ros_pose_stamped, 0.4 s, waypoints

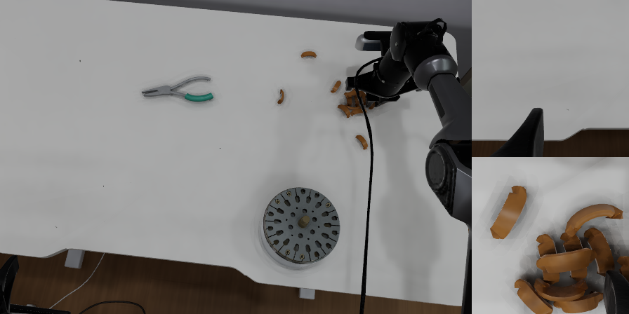R 513 -243 26, 4 -1 -100, 10 -100 1, 10. L 90 322 279, 74 6 -68, 3 -100 -5, 100. Camera 84 -7 787, 33 4 -94, 12 -99 0
right_pose: {position: {x: 0.5130, y: -0.2428, z: 0.0260}, orientation: {x: 0.999, y: 0.049, z: 0.021, w: 0.005}}
right_gripper: {position: 0.0095}
left_pose: {position: {x: 0.0898, y: 0.3215, z: 0.2789}, orientation: {x: -0.915, y: -0.006, z: -0.402, w: 0.029}}
left_gripper: {position: 0.0998}

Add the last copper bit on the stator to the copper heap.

right_pose: {position: {x: 0.5154, y: -0.2428, z: 0.0288}, orientation: {x: 0.999, y: 0.038, z: 0.025, w: 0.001}}
right_gripper: {position: 0.0000}
